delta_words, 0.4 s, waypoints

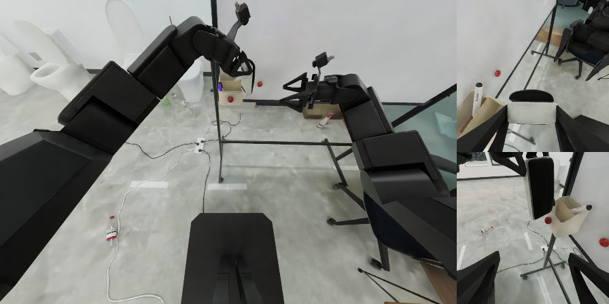R 201 289 406, -89 33 32, 34 0 94, 84. L 57 226 456, 77 56 29, 35 0 -94, 54. Base. Camera 1337, 0 87 50, 100 0 0

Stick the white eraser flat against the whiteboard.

R left 13 up 31 away 15 tipaway 1 ccw 9 tipleft 1 open 1 L left 3 up 1 near 11 cw 10 close 41 B500500500
